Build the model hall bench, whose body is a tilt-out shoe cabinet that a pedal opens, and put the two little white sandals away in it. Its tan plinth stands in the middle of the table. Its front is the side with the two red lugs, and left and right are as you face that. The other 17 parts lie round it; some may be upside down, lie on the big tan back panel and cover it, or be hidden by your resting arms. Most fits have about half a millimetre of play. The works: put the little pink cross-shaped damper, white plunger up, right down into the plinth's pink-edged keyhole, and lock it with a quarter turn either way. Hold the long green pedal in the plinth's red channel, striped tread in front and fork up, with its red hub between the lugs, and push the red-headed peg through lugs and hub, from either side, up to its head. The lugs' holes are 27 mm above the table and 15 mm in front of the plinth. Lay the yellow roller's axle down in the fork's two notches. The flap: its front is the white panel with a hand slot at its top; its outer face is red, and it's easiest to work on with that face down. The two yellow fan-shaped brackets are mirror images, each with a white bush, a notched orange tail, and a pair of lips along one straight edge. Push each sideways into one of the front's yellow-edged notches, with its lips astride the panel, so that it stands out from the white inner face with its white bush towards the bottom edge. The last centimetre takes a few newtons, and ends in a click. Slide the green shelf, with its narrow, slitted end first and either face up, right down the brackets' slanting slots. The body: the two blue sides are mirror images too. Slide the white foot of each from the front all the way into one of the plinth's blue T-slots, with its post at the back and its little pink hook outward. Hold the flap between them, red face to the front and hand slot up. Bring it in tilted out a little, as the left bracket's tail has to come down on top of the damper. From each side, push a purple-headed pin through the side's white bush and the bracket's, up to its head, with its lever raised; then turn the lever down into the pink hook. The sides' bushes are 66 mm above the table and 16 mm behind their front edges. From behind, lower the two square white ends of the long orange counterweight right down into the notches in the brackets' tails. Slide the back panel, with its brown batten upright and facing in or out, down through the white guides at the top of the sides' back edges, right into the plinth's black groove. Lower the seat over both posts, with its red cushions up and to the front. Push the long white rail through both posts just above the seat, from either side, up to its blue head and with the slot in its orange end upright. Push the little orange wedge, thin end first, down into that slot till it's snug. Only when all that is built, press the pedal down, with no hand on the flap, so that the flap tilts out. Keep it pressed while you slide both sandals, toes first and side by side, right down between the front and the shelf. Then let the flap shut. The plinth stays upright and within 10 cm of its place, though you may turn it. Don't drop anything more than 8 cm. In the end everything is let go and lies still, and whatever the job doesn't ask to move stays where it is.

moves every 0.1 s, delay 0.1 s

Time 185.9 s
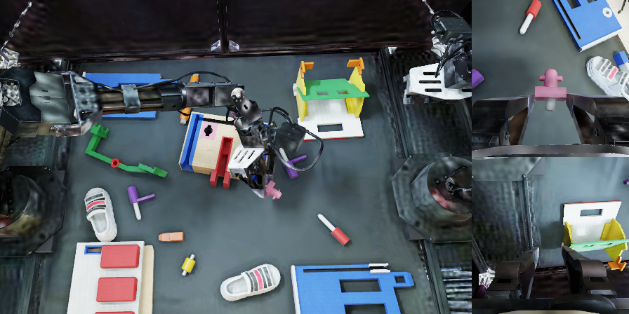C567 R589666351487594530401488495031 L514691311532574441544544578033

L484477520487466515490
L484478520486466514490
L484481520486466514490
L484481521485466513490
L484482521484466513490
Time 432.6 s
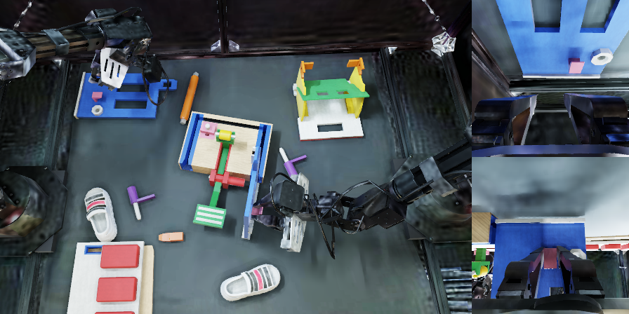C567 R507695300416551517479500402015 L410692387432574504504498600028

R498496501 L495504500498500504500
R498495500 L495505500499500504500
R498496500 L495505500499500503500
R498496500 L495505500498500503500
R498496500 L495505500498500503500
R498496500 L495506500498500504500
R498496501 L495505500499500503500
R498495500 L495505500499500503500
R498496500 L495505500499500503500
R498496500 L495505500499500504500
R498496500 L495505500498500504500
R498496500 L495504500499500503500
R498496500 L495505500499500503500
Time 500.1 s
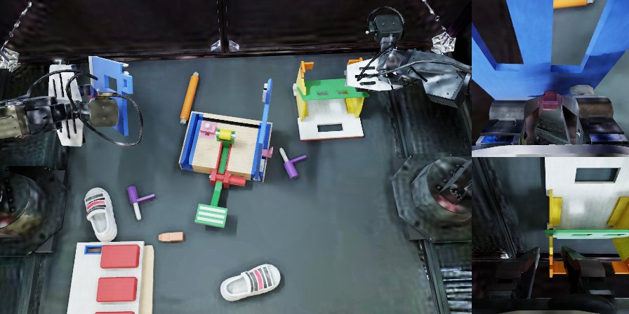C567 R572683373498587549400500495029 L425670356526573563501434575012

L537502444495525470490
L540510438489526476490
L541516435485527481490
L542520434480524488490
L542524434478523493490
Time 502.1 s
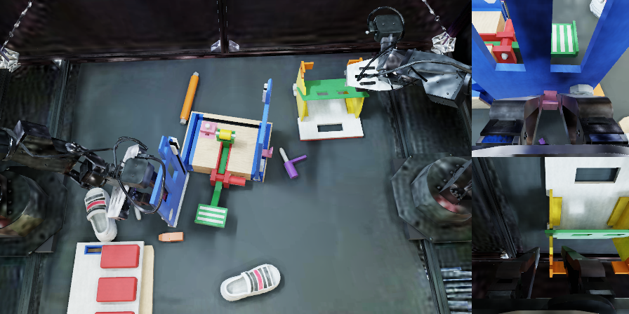C567 R572683373497587549400500495029 L461696309570570487518500598012

L503500501
L503500501
L503500500
L503499500
L503500501
L503500500
L503500500
L503500501
L504499500
L503500501
L503500500
L503499500
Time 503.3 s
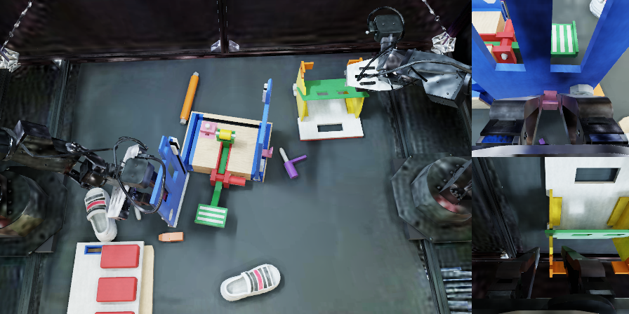C567 R572683373497587549400500495029 L461696309570570487518500598012

L503499500
L503500500
L503500500
L504499500
L503500501
L503500500
L503500500
L503500500
L506496503500499499490
L509492505499498498490
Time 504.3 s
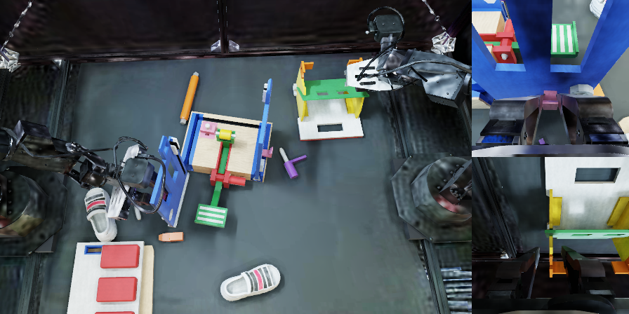C567 R572683373497587549400500495029 L461696309570570487518500598012

L508494505498497499490
L506498505498498500490
L504500502
L503500500
hold
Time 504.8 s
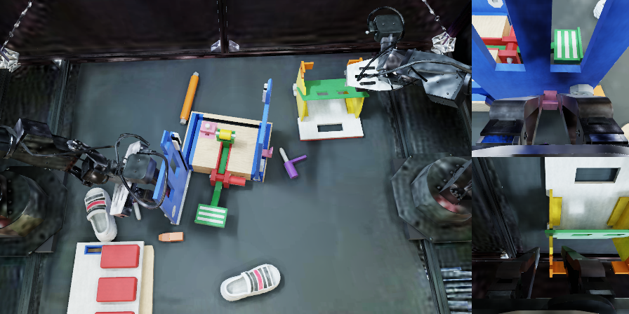C567 R572683373497587549400500495029 L462695310571569488516501599012

hold
L501501499
L502501499
hold
L502500499
hold
L502500499
hold
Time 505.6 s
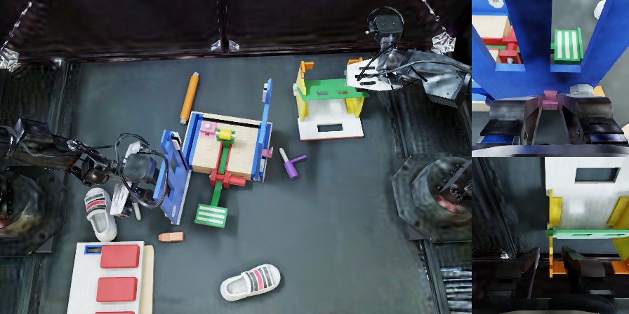C567 R572683373497587549400500495029 L462695310571569488516501599012

L501501499
hold
L502501499
L502501499
hold
L502501499
L502500498
hold
L502501499
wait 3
L502501499
hold
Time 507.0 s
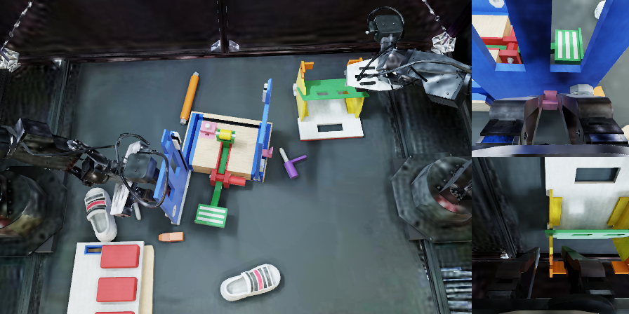C567 R572683373497587549400500495029 L462695310571569488515502599012

hold
hold
L500499501
L500497502
L501499504
L503499507
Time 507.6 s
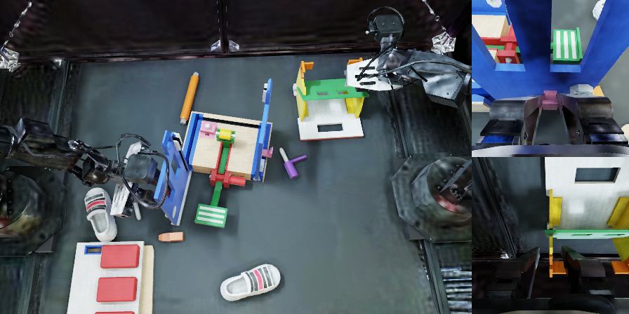C567 R572683373497587549400500495029 L463695310571570487517502599012

L502499509
L501500509
L501500508
L501500507
L501499504
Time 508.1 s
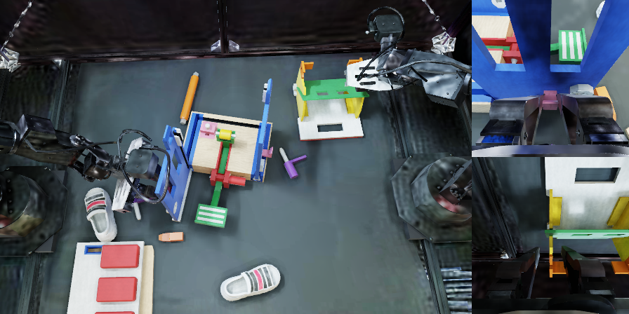C567 R572683373497587549400500495029 L463695312571569487517502599012

L501499503501500500490
L501498503
L501499503
L501498502
L501498503
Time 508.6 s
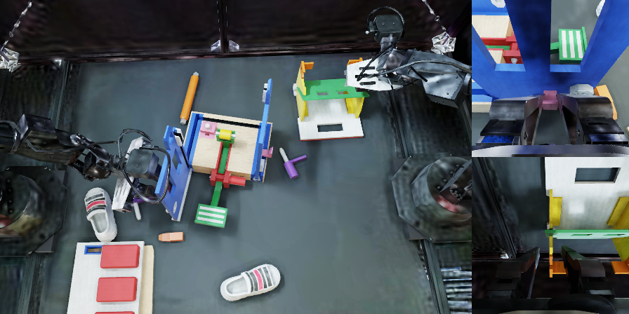C567 R572683373497587549400500495029 L463695312570570486518502598012

L501498503
L501498503
L501499502
L501498502
L501499502
L500499503
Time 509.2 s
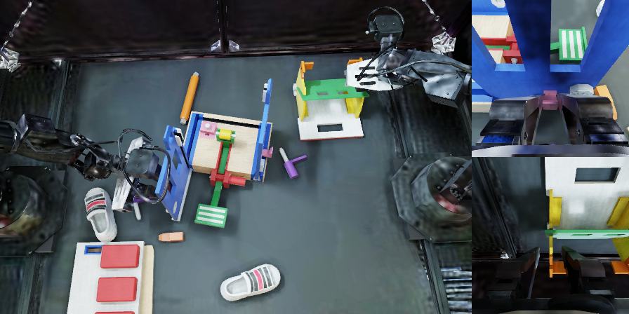C567 R572683373497587549400500495029 L463695312570570486518502598012

L501498503
L500499502
L500499502
L501498503
L501498502
L501498502
L501499502
L501499502
L500499503
L500498502
L501498502
L501498502
L501499502
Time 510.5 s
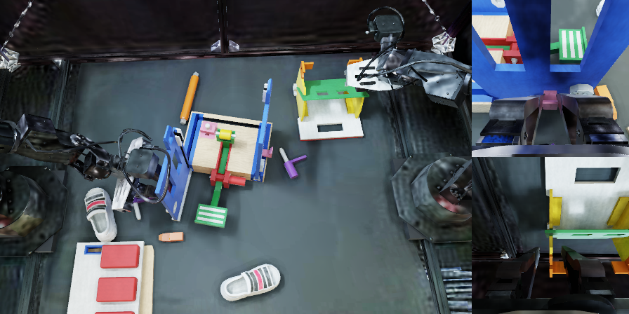C567 R572683373497587549400500495029 L463695312570570486518501598012

L501499502
L500499502
L501498505
L501499506
L502498511
L504498513
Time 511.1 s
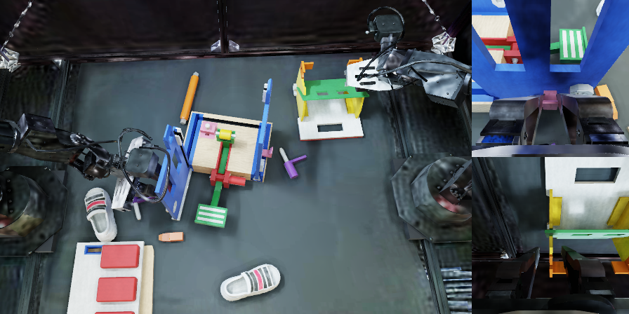C567 R572683373497587549400500495029 L463695313570570486518502598012

L504499512
L504498514500497499490
L504498518500496499490
L504498520501496499490
L504498520501496500490
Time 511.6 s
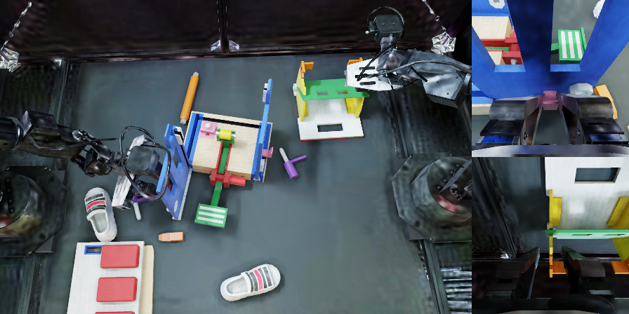C567 R572683373497587549400500495029 L463695313570569483520503598012

L503498519501496500490
L502499517502496500490
L501499514502497499490
L500500507
L499500505
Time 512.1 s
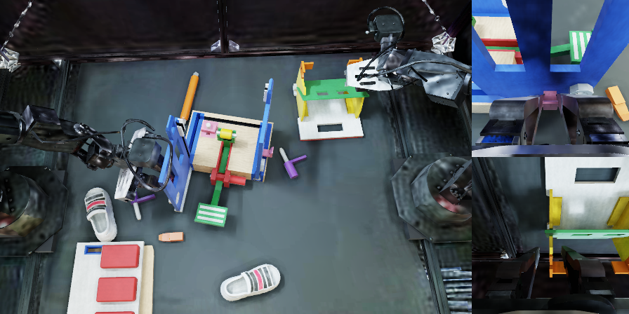C567 R572683373497587549400500495029 L464695317571569486518502598012

L499500503
L500499503
L500499503
L499500503
L500499504
L500499503
L499501504
L500499503
L499500503
L499500503
L500499503
L499500503
L500499503
L499500503
L500499503
L500499503
L499500503
L499500503
L499499503
L499500503
L500499503
L500499503
L500499502
L499500505
L500499508500498500490
L502499511
L503499514
L502500512
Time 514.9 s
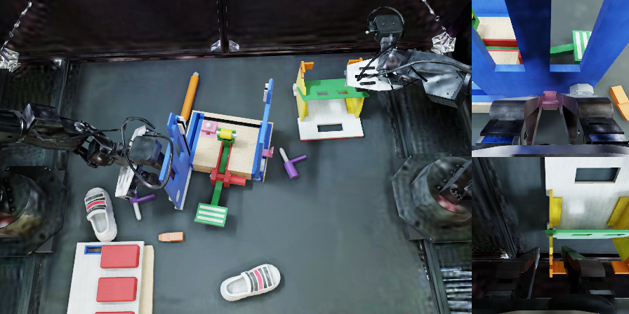C567 R572683373497587549400500495029 L464695319571569486518501598012

L501500510
L501500510
L502499510
L501499509
L501500508
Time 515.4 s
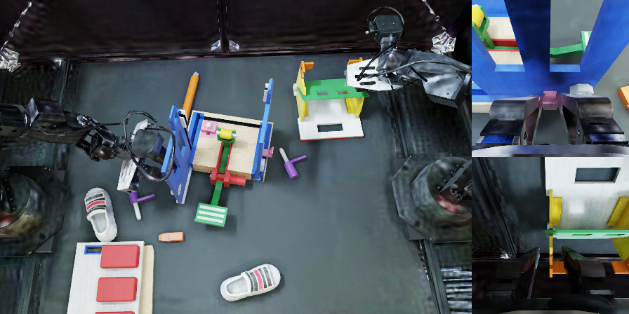C567 R572683373497587549400500495029 L465695322571569487518501598012

L500499506
L500499503
L500499503
L499500502
L500499503
L499499503
L500499503
L500499503
L500499503
L499500502
L499500503
L500499502
L499500503
L499500503
L499500502
L499500503
L499500503
L499500502
L500499503
L500499502
L499500502
L499500503
L499500502
L500499502
L500499503
hold
L499500502
L499500502500499500514
L500499503500499500511
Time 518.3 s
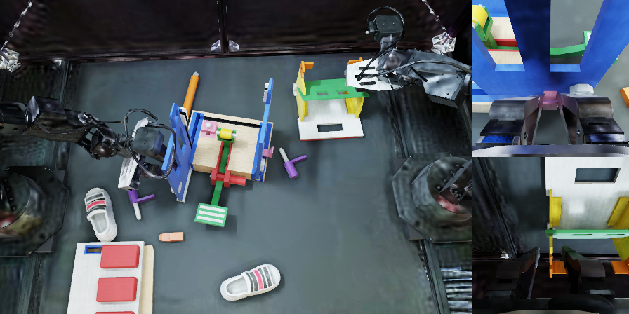C567 R572683373497587549400500495029 L465694323571569487517501598012

L500499503500499500508
L500499502
L500499502
L500499502
L500499502
L500499502
L500499503
L500499502
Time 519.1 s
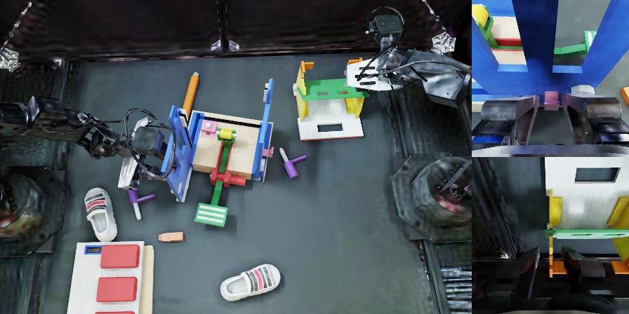C567 R572683373497587549400500495029 L465695323571569487517501598022

hold
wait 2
L500501505
L500501509
L501501512
L501501512
